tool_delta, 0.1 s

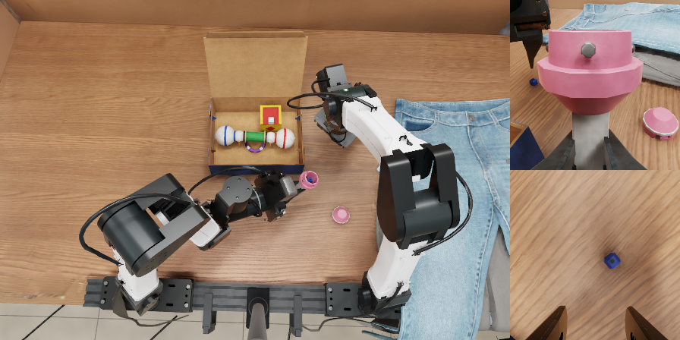R 206 845 404, 19 95 25, 69 5 -72, 34. L 100 812 245, 91 24 35, 35 5 -94, 16. Camera 910, 0 94 33, 100 0 0

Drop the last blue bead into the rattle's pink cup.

R506510515494502498501 L500500500500500500484
